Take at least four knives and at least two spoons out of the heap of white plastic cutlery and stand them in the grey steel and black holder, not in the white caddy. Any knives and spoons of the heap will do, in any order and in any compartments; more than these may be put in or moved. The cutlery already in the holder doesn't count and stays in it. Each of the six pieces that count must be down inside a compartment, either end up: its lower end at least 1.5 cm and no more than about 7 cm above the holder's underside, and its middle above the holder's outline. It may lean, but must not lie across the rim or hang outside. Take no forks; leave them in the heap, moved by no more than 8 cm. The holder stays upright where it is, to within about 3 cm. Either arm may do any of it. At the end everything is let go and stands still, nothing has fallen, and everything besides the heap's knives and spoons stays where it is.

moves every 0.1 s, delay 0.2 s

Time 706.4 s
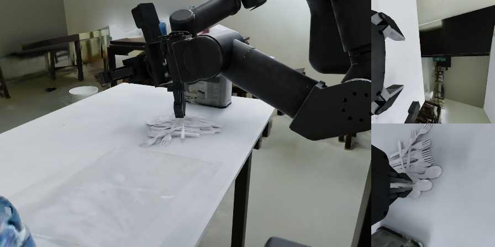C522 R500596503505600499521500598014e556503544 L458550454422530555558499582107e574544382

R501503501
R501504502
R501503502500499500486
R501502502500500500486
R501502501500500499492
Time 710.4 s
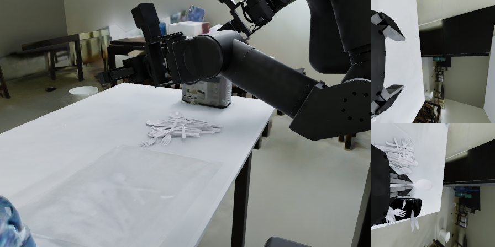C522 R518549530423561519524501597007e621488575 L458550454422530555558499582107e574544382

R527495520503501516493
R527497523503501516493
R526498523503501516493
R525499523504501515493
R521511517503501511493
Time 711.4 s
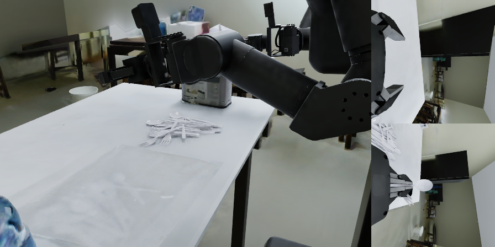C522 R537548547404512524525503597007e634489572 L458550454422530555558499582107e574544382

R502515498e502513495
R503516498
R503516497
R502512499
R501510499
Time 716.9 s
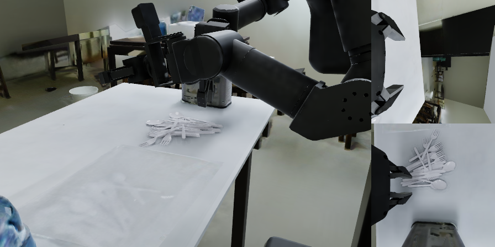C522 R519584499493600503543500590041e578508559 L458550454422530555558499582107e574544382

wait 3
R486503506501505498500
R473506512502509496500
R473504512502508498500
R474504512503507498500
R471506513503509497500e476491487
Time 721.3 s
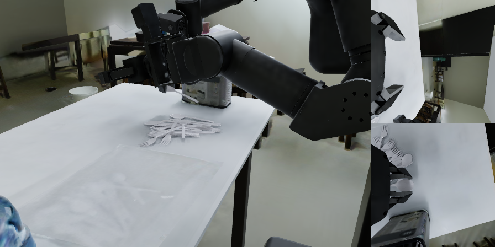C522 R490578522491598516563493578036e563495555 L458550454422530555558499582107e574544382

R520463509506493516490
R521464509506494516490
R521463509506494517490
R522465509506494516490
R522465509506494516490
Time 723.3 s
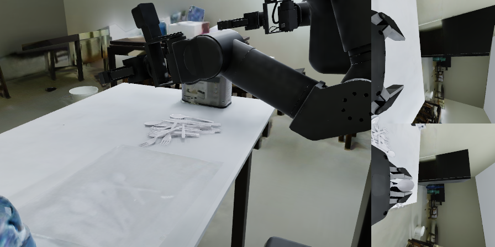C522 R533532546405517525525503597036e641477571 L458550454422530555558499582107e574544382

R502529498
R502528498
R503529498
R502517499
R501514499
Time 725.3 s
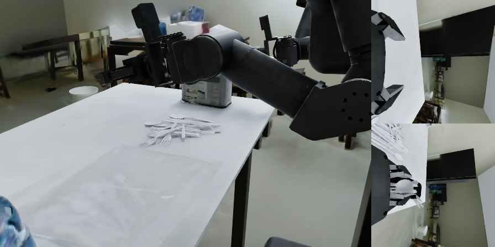C522 R536558545405518525525503597045e628494572 L458550454422530555558499582107e574544382

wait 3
R507491495498500495500
R515481490496500489500
R508485483495501486500
R495495478494502484500
R485501474494501484474
R481501473495501484474
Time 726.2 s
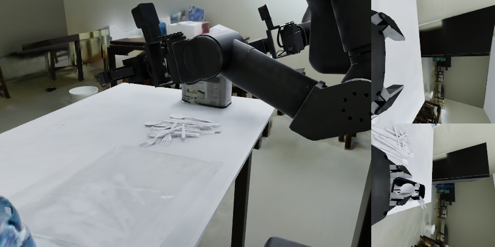C522 R539556540410536524527503596045e633487573 L458550454422530555558499582107e574544382

R479503471494500485482
R478502470494500485495
R479505473495501484500
R477504472495500485500
R478508474495500485500e458518496
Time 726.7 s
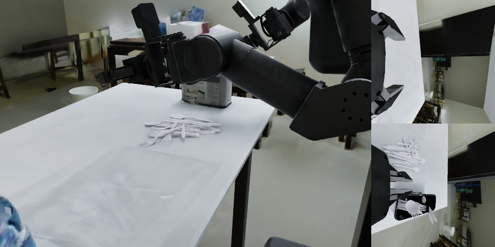C522 R531560526428566522532504595020e622490574 L458550454422530555558499582107e574544382

R479512476495501485500e458519493
R481516477494502484500
R482519477494501484500
R480520479495501484500
R482522480495501483500
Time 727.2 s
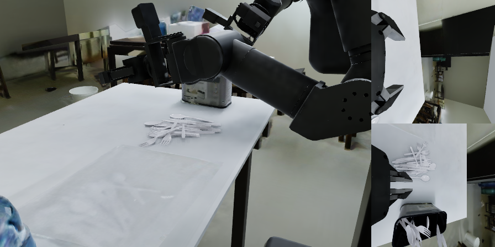C522 R523568512452587514534504594019e599499572 L458550454422530555558499582107e574544382

R482520482496502485500
R485517486497502488500
R488514488497501490500
R492508495499501495500
R493506496499501496500
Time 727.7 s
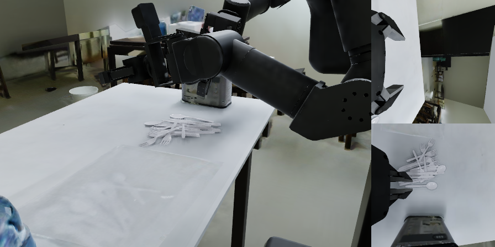C522 R517578502478597507537502593019e581503564 L458550454422530555558499582107e574544382

R495508495498501494500e484494494
R494507495498501495500e482492494
R494506498500500496500
R496506497500500496500
R496505496499501497500
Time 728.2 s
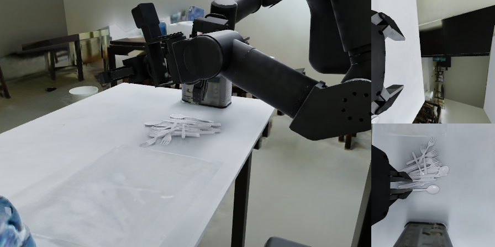C522 R514581499487599504538501593019e573502560 L458550454422530555558499582107e574544382

R497506497499501497500
R497506497499501496500e489494495
R498504498e491494497
R497501502
hold
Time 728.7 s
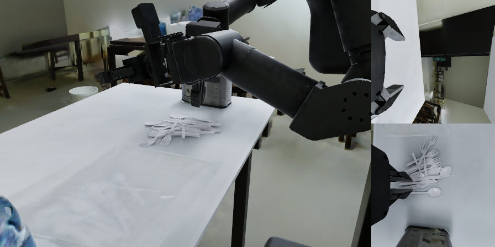C522 R513584497494600502538500592019e569501557 L458550454422530555558499582107e574544382

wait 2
R499510498499496497500
R498519494498492494500
R498523497499494496500
R498523500
R501521501
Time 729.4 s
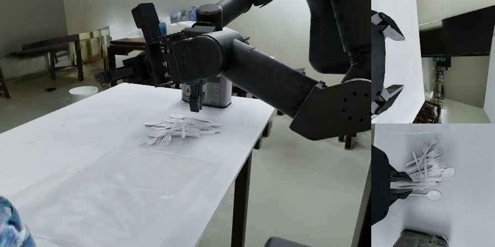C522 R512589495498600500532500595019e565501555 L458550454422530555558499582107e574544382

R502517500
R502512501
R502509500
R501505500
R501503500
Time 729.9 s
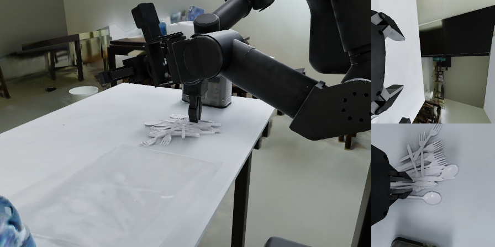C522 R512597495499600500531500595019e564504552 L458550454422530555558499582107e574544382

R501503502
R502504503
R501503503500500500481
R501502502500500500481
R501501502500501500489
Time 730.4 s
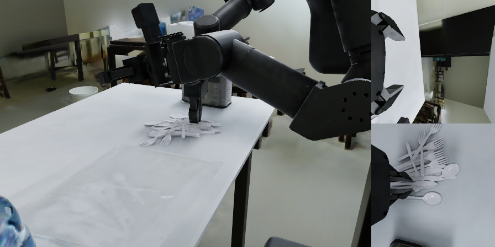C522 R512598496499600500531500595015e564504551 L458550454422530555558499582107e574544382

R501501502
hold
hold
R498499501500505499500
R496498502500510500500
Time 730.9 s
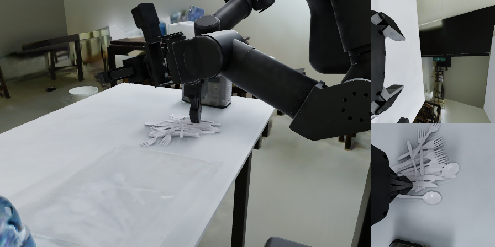C522 R512598496498600500532500595000e564505552 L458550454422530555558499582107e574544382

R494500503500512500500
R495501502500512500500
R496501502500507500514
R499501500500502500514
R500500500500500500512
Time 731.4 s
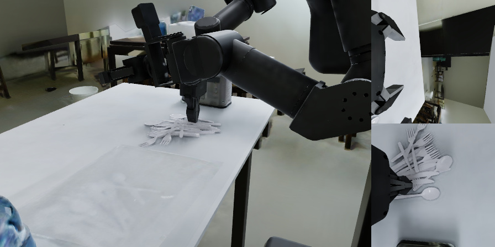C522 R510598497499600501547500588001e565506552 L458550454422530555558499582107e574544382

hold
hold
hold
hold
R500494500500500500508
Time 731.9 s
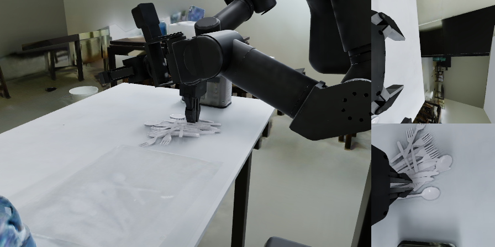C522 R510598497499600501547500588013e566506552 L458550454422530555558499582107e574544382

R500487500500500500508
R492479504500500500505
R484476508
R482483509
R486492508
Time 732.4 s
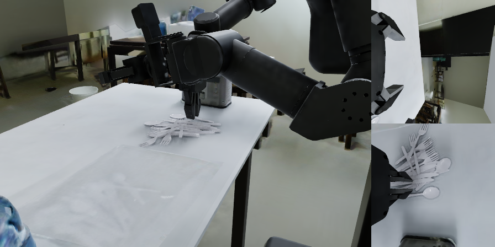C522 R509593498500600500547500588020e565505553 L458550454422530555558499582107e574544382

R491497504
R492497503
R492497502
R492497503
R492497503
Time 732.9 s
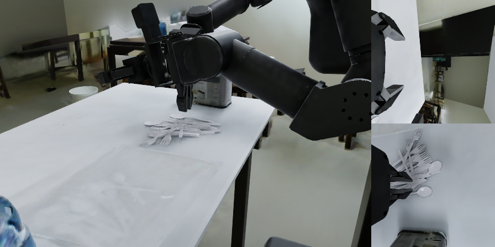C522 R503589501499600501547500588020e563502552 L458550454422530555558499582107e574544382

R495498502
R497499500
hold
hold
hold
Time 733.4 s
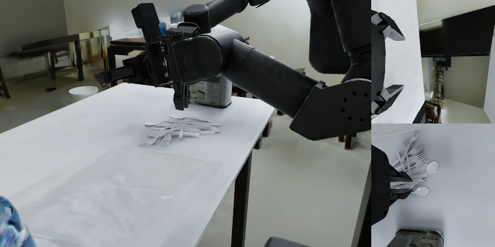C522 R501588502499600501547500588020e562501551 L458550454422530555558499582107e574544382

R488502503500499501500
R476505507500498501500
R471506511501498501500
R471506512501498501500
R478510510501498501500
R485514508
R495516504
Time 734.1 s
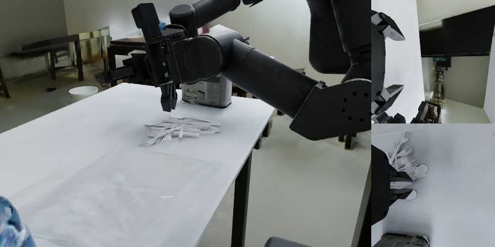C522 R490591505497600500544501590020e556500545 L458550454422530555558499582107e574544382

R500515501
R502512500e502510495
R501509500e502509496
R501505498
R501501496
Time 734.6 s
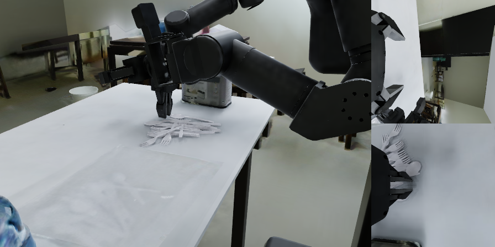C522 R487597507497600501543500590020e553502541 L458550454422530555558499582107e574544382

R503500495
R506501494
R507502501
R507503508
R506502512
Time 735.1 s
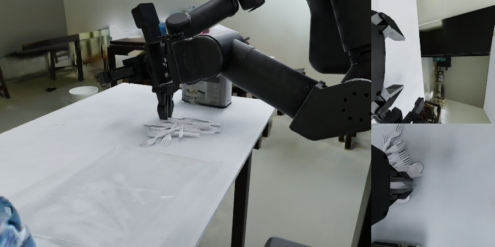C522 R488598505497600501543501590020e554504541 L458550454422530555558499582107e574544382

R506502510
R505502508
R504502501
R505501496
R505501494
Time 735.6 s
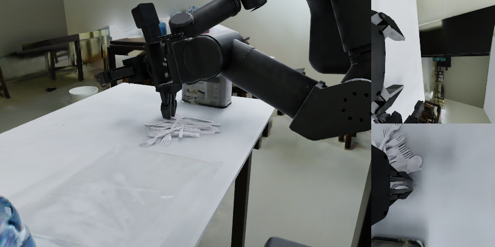C522 R491598508497600501544501590020e556504544 L458550454422530555558499582107e574544382

R505502495
R503501498e504506500
R502501500e504505500
hold
hold
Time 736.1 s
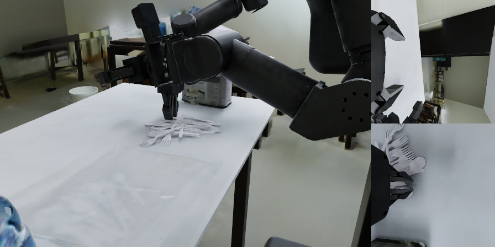C522 R492598506497600501543500590020e557505544 L458550454422530555558499582107e574544382

hold
hold
R500501501501500500480
R500500501501500500480
R500500500500500500488
R500500499500500500492
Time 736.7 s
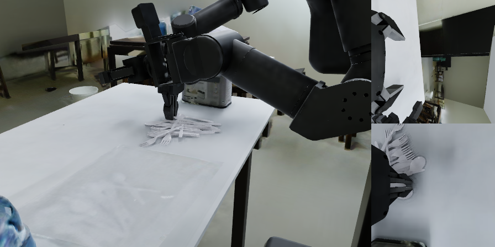C522 R492599507497600501543500590010e558505544 L458550454422530555558499582107e574544382

R500500499500500500492
R500500499500500500492
R495500502
R489499506
R485498509
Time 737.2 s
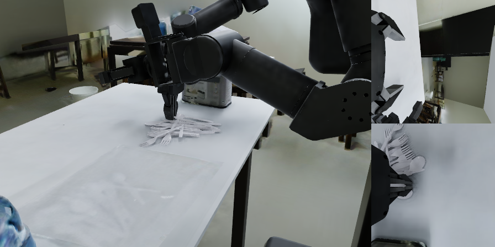C522 R492599507497600501543500590008e557505543 L458550454422530555558499582107e574544382

R484498510
R490499506500500501514
R496499503500500501514
R500500500500500500512
hold
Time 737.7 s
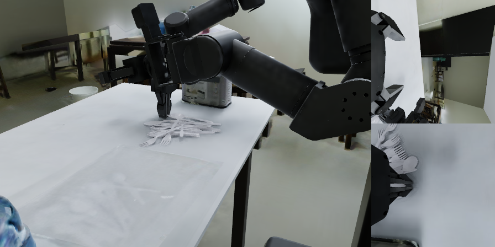C522 R487598510497600501543500590014e554504540 L458550454422530555558499582107e574544382

hold
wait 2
R506500497
R512501493
R515501490
R514501491
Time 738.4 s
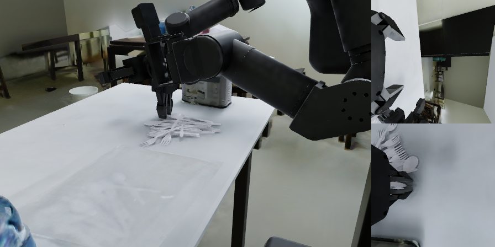C522 R488598509497600502544500590021e555504541 L458550454422530555558499582107e574544382

R508500495500500500479
R503500498500500500479
R500499500500500500487
R500500500500500500488
R500500500500500500488
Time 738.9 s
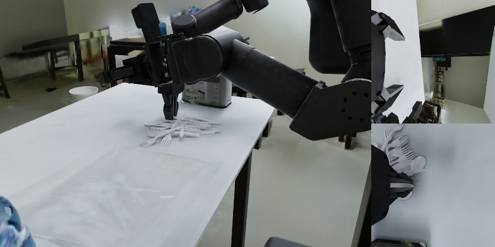C522 R492599506497600502543500590013e558505544 L458550454422530555558499582107e574544382

R491498507
R482497514
R477494519e489496488
R478494520e489496487
R486484515
